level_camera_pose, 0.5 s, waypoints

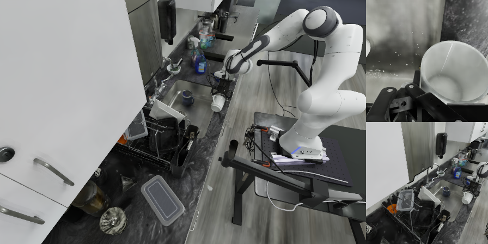R 248 854 880, -21 89 -41, 94 6 -34, 80. Camera 1067, 0 77 63, 100 0 0
R562714470479589459594506466080

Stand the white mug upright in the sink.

R541713496488598518597516483039
